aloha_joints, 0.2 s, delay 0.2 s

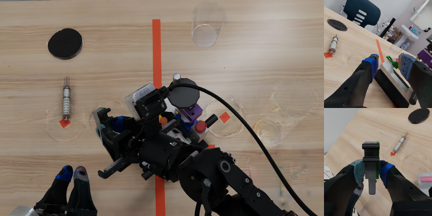R joints 16 19 -44 109 50 -14 -42, 287 82 231, 48 76 -44, 58 -65 -49, 18. L joints 31 -21 17 84 -41 -18 -44, 234 149 146, 98 -18 5, -18 -81 57, 26. Camera 129 -4 816, 30 -1 -95, -4 -100 0
[0.543, -0.363, 0.304, 1.467, -0.722, -0.312, -0.764, 0.28, 0.285, 0.333, -0.766, 1.902, 0.878, -0.236, -0.726, 0.19]

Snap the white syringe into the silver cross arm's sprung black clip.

[0.507, -0.399, 0.274, 1.527, -0.768, -0.193, -0.569, 0.29, 0.217, 0.521, -0.633, 2.045, 0.960, -0.176, -0.727, 0.00]
